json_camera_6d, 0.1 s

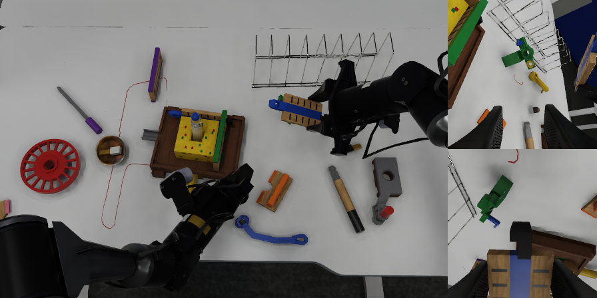R 170 -65 790, -44 9 89, -13 98 -16, 49. L 28 48 780, 52 -57 64, 54 -36 -76, 33. Camera 853, -1 -42 -91
{"right": {"position": [0.170, -0.065, 0.790], "rotation": [0.886, 0.189, 0.424, -0.132, 0.978, -0.160], "gripper": 0.049}, "left": {"position": [0.028, 0.048, 0.780], "rotation": [-0.665, -0.737, -0.123, 0.539, -0.359, -0.762], "gripper": 0.033}}

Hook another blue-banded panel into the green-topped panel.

{"right": {"position": [0.141, -0.041, 0.802], "rotation": [0.847, 0.291, 0.444, -0.168, 0.940, -0.297], "gripper": 0.007}, "left": {"position": [0.028, 0.048, 0.780], "rotation": [-0.665, -0.736, -0.124, 0.539, -0.359, -0.762], "gripper": 0.033}}
